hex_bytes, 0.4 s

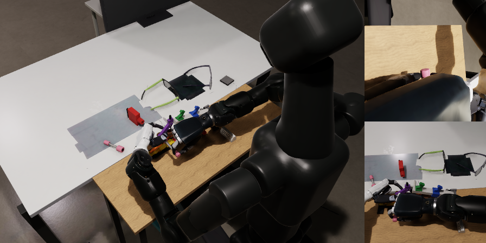R -17 972 736, -33 80 -50, -74 -55 -39, 15, tips -31 90 169, -32 130 175, -33 99 117, -52 101 114, -69 103 109. L -62 955 830, 69 43 58, -57 -17 80, 17, tips -7 91 172, -7 132 183, 6 98 122, 25 101 123, 44 103 122. Camera 1054, 0 74 68, 100 0 0

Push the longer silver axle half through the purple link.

800800800800800800FFF8008008008008008008008008008008008008008008007D280A6E18008027FFC4B800800800800800800800800800800800800800800800
